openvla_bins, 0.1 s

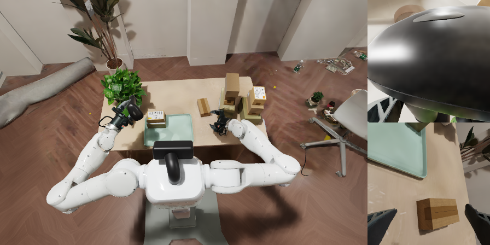R 187 -25 1296, -58 -22 79, -2 -96 -28, 81. L -293 -103 1123, 52 -79 32, 51 59 63, 49. Camera 1256, -2 -49 -87

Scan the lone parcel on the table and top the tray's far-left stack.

127 134 128 135 149 103 255 128 128 128 128 128 128 14
